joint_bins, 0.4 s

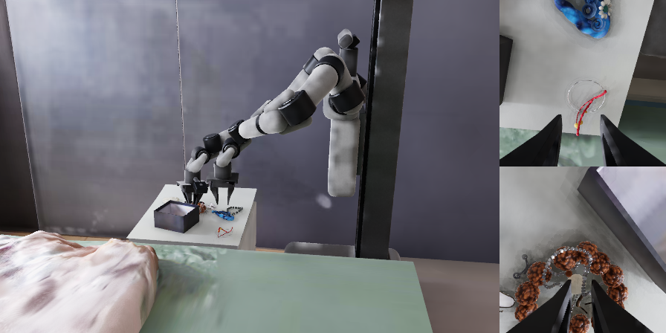R joints -36 -6 -49 -58 -48 10 -72, 510 110 23, 1 18 -98, 84 53 11, 17. L joints -58 62 -76 -117 3 49 -52, 375 217 102, 2 -1 -100, -99 -10 -1, 32. Camera 35 1853 833, 14 -93 -34, -99 -15 0

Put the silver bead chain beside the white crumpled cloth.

128 128 129 129 128 127 129 20 128 128 128 128 128 128 128 94
